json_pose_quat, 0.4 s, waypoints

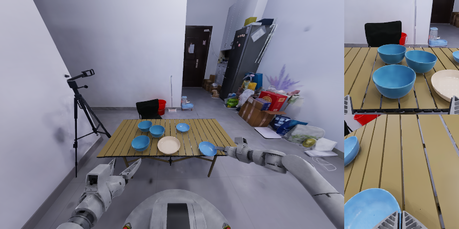R 544 -315 36, 72 34 -61, 1 -88 -48, 2. L 340 251 180, 93 -2 -36, -2 -100 2, 119. Base. Camera 37 25 629, 86 0 -50, 0 -100 0
{"right": {"position": [0.544, -0.315, 0.036], "rotation": [0.231, -0.892, 0.091, -0.378], "gripper": 0.002}, "left": {"position": [0.340, 0.251, 0.180], "rotation": [0.012, 0.823, -0.003, 0.568], "gripper": 0.119}, "base": [0.000, 0.000, 0.000]}

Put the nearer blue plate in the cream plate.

{"right": {"position": [0.545, -0.313, 0.080], "rotation": [0.232, -0.892, 0.091, -0.378], "gripper": 0.000}}
